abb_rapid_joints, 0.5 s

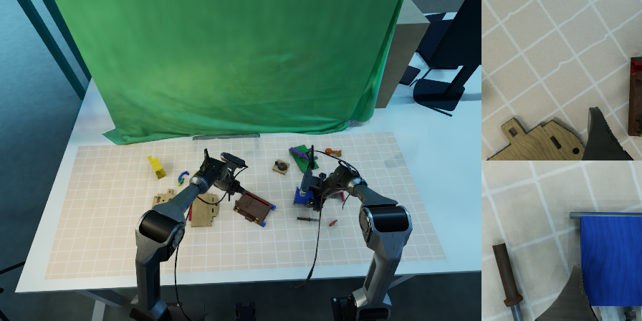R joints 2 114 -68 29 42 -93, 390 -215 23, 16 32 -93, 95 -30 6, 59. L joints -30 115 -90 -1 52 7, 411 80 78, 24 -15 -96, -54 -84 0, 34. Camera -112 33 1027, 56 0 -83, -2 -100 -2
T_ROB_R: MoveAbsJ [1.6,113.5,-67.6,29.2,42.0,-92.8], vmax, fine, tool0;
T_ROB_R: g_MoveTo 58.7;
T_ROB_L: MoveAbsJ [-30.4,114.8,-89.6,-1.3,51.6,6.6], vmax, fine, tool0;
T_ROB_L: g_MoveTo 33.6;

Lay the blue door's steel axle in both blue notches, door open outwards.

T_ROB_R: MoveAbsJ [1.4,105.2,-76.6,23.8,56.9,-83.3], vmax, fine, tool0;
T_ROB_R: g_MoveTo 17.6;
T_ROB_L: g_MoveTo 33.2;
